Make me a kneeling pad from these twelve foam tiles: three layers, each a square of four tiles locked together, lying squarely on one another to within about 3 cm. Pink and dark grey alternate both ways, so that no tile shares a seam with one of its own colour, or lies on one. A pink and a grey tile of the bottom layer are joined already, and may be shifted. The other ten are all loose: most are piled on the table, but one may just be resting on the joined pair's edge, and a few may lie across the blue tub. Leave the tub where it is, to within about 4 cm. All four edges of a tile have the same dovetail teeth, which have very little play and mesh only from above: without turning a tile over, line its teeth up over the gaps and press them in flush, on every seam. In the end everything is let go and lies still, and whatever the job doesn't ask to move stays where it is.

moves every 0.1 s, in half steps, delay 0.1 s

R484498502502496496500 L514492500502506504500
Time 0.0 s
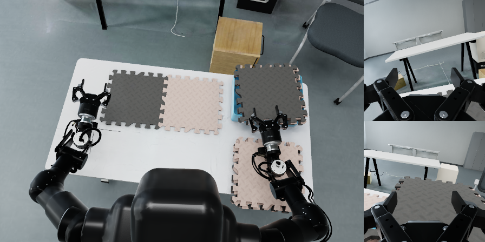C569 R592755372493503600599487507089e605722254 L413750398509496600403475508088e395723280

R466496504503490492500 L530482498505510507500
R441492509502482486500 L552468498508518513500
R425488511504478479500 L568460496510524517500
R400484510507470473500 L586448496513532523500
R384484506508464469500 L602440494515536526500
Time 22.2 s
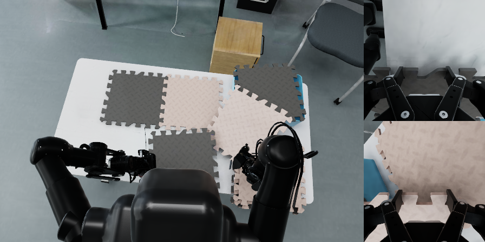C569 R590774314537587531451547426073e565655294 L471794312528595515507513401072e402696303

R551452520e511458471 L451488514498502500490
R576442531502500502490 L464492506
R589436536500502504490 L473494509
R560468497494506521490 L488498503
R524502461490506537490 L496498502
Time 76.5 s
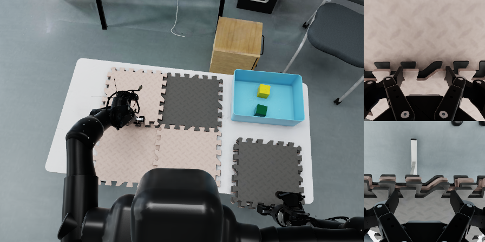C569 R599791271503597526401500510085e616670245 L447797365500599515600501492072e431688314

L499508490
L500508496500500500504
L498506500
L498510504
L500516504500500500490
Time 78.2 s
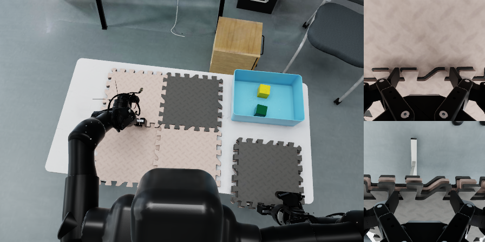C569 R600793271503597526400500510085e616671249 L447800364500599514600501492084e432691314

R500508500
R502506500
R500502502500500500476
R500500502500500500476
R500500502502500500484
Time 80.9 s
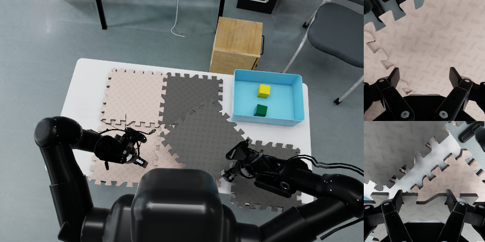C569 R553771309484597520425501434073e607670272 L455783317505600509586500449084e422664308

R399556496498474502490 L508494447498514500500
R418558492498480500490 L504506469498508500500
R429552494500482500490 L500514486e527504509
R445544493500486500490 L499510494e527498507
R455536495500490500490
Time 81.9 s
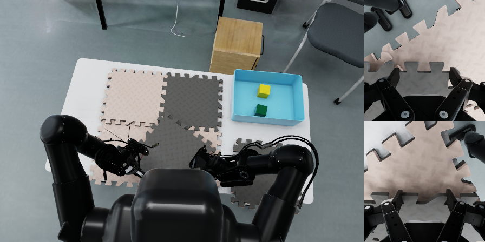C569 R525789307479597515443500418073e585685296 L456784308505600507582500442084e426663309

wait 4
L500510498502502500500
L497520494
L497524490
L498522496
L498518502e519510508
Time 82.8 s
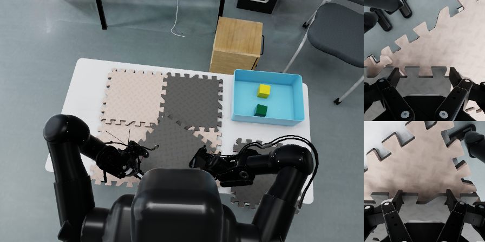C569 R525789307479597515442500418073e585685296 L456787307506600508581500442084e427666310

L498514500e521506506
L500508500
L500506502
L500504500500500500475
L500502500500500500475
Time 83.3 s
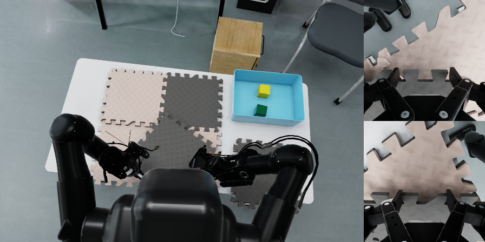C569 R525789307479597515442500418073e585685296 L456789307506600508581500442080e430667311

L500502500500500500485
L500500500500500500487
L500500500500500500488
L500500500500500500488
R500500502500498500514
R500500502500498500514
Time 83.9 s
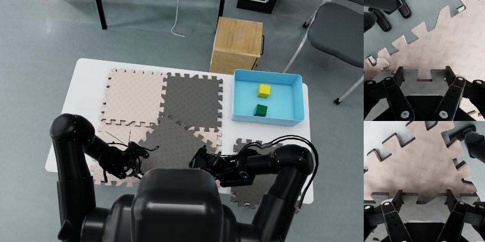C569 R525789307479597515443500418074e585685296 L456789307505600508581500442072e430667311

R502500500500500500510
hold
hold
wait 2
R500494500
R500486500
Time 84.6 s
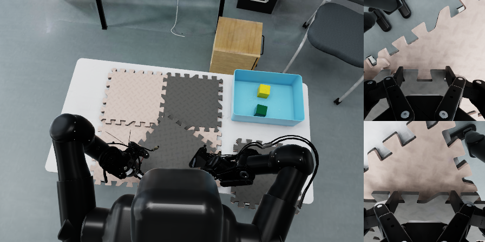C569 R525789307479597515443500418085e585684296 L456789307505600508581500442072e430667311

R500466500
R500450500
R515468506502506500500 L483502494500492500490
R531492506502512500500e515480488 L467504490500486500490
R555506502500522500500e526484481 L439504479498476502490
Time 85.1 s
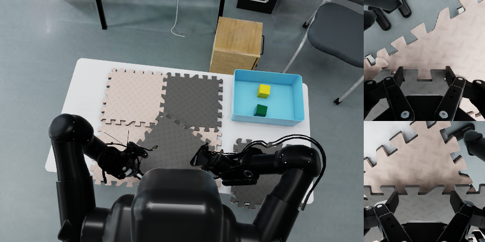C569 R527781308479597516440500420085e588679293 L454790307506600508583500444072e427667311

R569506502500526500500 L424504473498468500490e450502488
R590510495498536498500 L403506463498460500490
R605512489500542498500 L393508460498456500490
R614514474500546500500 L399508462498458500490
R616514462500548500500 L411506466498464500490
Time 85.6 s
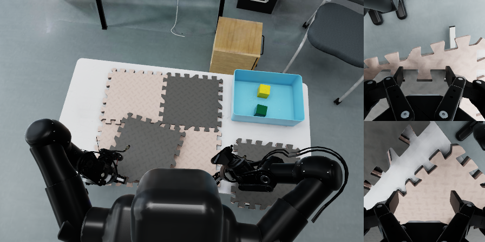C569 R548784306485596521419501441085e600677283 L431791300502600509596500473072e413668306

R615514448498548500500 L432512474498472500490
R612514440498548500500 L449520482500478500490
R606514429498546500500 L473524491500488500490
R601514421498544500500 L489524493
R589512419498540500500 L500514500
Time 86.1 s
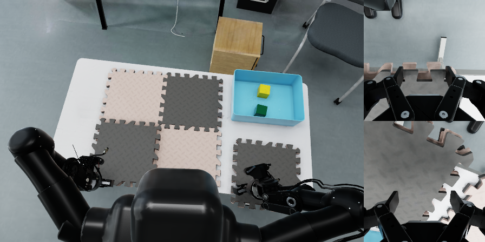C569 R576787292494596526402500478085e614675261 L418795294500600508600500492072e402671302

R581510422500536500500 L500504500
R568508429500530500500
R559508435498526498500
R546510448498522498500
R539514457500516500500
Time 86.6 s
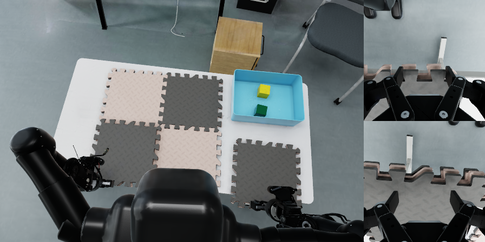C569 R593790275501597526400500506085e617672242 L418796294501600508600500492072e403673302

R523516475500508500500
R514520486
R503512496
R502506496
hold
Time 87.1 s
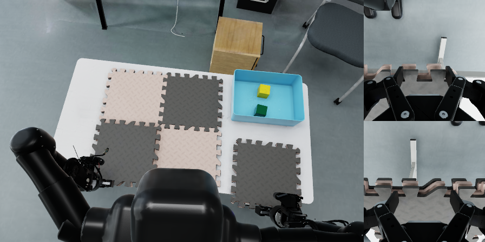C569 R598793270503597526401500511085e617673242 L418796294501600508600500492072e403673302

hold
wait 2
L498492502498500500490
L496482502494502501490
L497488504
L500500504
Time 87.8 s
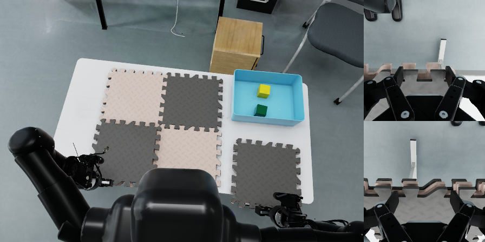C569 R598793270503597526401500511085e617673242 L418795295500600506600500491072e403671302

hold
hold
hold
hold
L498502500500500500504
L498504502
